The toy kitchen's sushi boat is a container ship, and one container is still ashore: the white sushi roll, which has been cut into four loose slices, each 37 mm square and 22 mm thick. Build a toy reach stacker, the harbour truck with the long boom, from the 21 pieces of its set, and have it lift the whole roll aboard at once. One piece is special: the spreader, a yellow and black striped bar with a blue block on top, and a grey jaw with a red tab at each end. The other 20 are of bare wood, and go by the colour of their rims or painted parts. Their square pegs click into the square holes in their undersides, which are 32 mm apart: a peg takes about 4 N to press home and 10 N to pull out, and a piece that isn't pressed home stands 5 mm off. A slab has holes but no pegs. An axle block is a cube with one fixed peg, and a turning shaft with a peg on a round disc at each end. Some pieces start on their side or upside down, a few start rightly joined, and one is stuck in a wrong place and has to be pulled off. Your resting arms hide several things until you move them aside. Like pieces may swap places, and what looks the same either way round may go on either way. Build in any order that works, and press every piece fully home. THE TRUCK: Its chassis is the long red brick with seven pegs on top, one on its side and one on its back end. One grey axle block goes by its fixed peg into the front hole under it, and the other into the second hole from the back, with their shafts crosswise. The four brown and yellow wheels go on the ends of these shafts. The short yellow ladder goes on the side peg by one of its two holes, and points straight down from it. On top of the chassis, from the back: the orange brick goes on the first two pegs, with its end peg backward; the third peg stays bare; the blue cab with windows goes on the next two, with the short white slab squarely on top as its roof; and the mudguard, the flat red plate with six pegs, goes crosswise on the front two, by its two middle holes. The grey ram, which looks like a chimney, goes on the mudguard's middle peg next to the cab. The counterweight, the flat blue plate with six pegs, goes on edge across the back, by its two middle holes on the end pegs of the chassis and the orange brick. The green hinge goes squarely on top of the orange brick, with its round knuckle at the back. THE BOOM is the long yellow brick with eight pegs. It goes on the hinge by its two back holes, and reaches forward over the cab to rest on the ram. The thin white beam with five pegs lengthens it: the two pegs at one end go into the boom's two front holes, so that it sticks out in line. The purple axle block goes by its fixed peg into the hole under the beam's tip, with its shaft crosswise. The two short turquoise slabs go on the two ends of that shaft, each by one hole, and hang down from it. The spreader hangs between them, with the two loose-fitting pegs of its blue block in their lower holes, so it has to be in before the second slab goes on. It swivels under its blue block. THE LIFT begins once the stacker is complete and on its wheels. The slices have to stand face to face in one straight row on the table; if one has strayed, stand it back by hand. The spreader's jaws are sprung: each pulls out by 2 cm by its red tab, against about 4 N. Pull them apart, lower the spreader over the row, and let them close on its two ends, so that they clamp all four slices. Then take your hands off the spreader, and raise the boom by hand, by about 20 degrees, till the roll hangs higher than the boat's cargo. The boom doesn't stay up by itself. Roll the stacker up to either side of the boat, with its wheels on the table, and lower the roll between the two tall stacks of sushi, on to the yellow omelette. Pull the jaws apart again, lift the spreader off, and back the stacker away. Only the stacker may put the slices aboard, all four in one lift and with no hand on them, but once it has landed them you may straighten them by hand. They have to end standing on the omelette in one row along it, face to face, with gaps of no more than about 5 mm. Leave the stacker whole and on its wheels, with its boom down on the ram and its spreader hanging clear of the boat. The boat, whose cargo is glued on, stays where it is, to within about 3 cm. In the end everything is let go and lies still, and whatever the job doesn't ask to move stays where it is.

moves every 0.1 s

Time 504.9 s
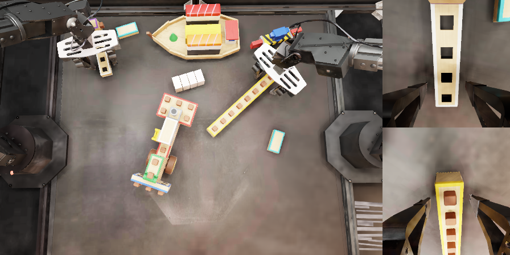C582 R559676306499600500568501426053 L439674319500600500403500474052

hold
R500500500500499500460 L500499501501500500460
R500500500500499500460 L500499501501500500460
R500500500500500500461 L500499501501500500461
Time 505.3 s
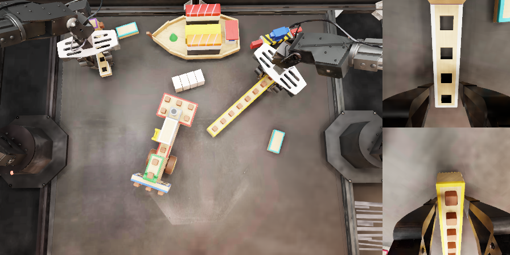C582 R559676306499600500568501427031 L439674319500600501403500475031

R500500500500500500470 L500499501501500500469
R500500500500500500469 L500499500501500500469
R500500500500500500469 L500499500500500500469
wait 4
R500492500
R500483500
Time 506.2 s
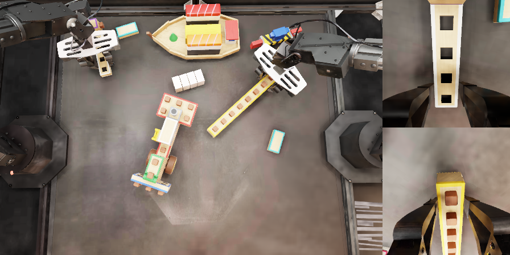C582 R559675305500600500568499427031 L439674319500600501403500475031

R497473498504496505490
R492465498508493511490
R489466493510489514490 L500490501
R488470488510485515490 L500481501
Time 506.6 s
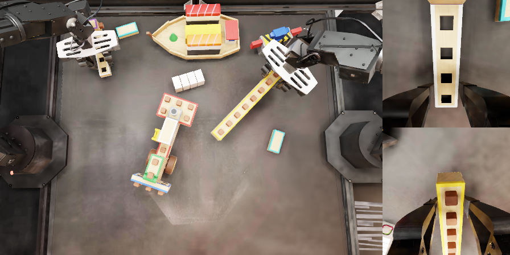C582 R558666304490599507573512433031 L438673319499600500403499475031

R487474485511484515490 L506471497506503496490
R487476485511484515490 L513464496512506491490
R487477485511484514490 L520466488514510488490
R487478486511484514490 L524471482514513488490
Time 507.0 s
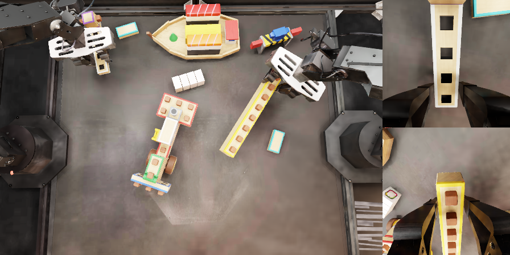C582 R555658299471595515581533451031 L442663317509599511402511481031

R487479486512484514490 L526475479514516487490
R487480487512484514490 L526478478514517487490
R488480486512484513490 L525480479514516487490
R488480486512485513490 L525481479513515487490
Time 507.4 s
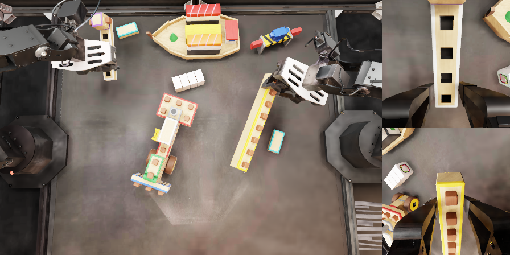C582 R553652295454586521582550472031 L451655309526593524404527502031

R487480486513485513490 L525481479513516487490
R488481486513484513490 L525481480513516487490
R488482486514484512490 L525482479513516487490
R488481487514485513490 L526481479513516486490
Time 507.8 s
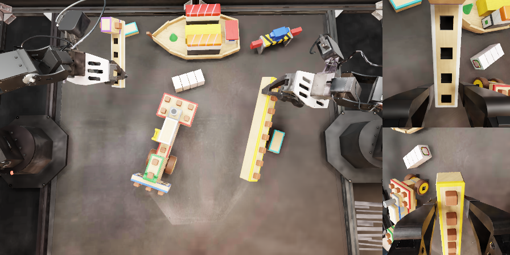C582 R550646290438575524577564496031 L459649302545584531411539523031

R487481485514485512490 L526481479513516485490
R488480485514486512490 L526481478512515485490
R489482487512487511490 L527480478512515485490
R490484489511488510490 L527480477512515486490
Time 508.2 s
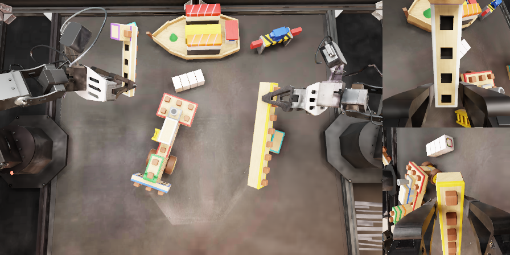C582 R547640286425562524567572519031 L468642295564569533424549543031

R490486491509491509490 L525482478511514487490
R491486490509492508490 L523484480510513488490
R491486489509492508490 L521485482509511489490
R491486489510491508490 L520485483508510489490
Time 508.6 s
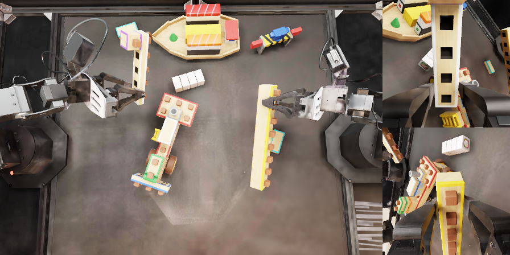C582 R545636283418553523558575534031 L475636289577556531438553558031

R491486490510492510490 L519485482508510488490
R491486490510492511490 L520485482509510487490
R491485489510492509490 L520485481508509489490
R491485488510492505490 L520487481506508492490
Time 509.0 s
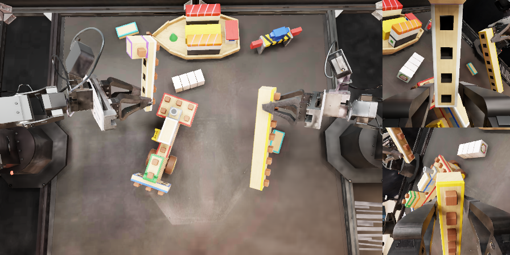C582 R544632280412542521547575547031 L481631283587542526453553570031

R491486488510492505490 L520488480505508493490
R491485488509493507490 L522486480505508492490
R491484489509493508490 L526481478507509488490
R491484488509494508490 L530476476508510486490
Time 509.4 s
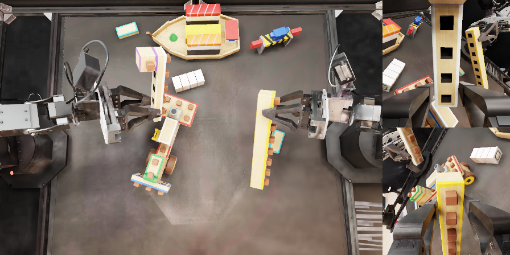C582 R542628277408534517537571560031 L487627277592532520465553577031

R492487491507495506490 L527479478507509488490
R492486489507495507490 L527478477507509488490
R491484488509494508490 L529477476507509487490
R491483487510493509490 L530477475507509487490
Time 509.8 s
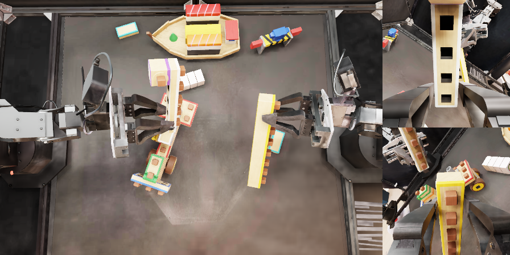C582 R540623273404524515528567569031 L496621270598518513480551583031

R491484486510493509490 L531478475507509488490
R490483486511493509490 L534478474506508488490
R489482484511493509490 L535477474506508488490
R492487489507495506490 L525483481504506491490
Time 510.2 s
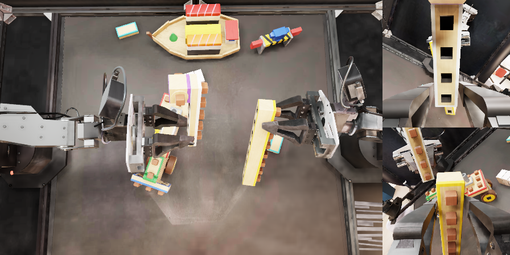C582 R538618269401514510516559579031 L506615262600506505493547588031

R491485486508494507490 L528490487503504493490
R489481484510494509490 L532494490502503495490
R489480482510493509490 L531495490502502495490
R488483481508494508490 L527497492502502496490
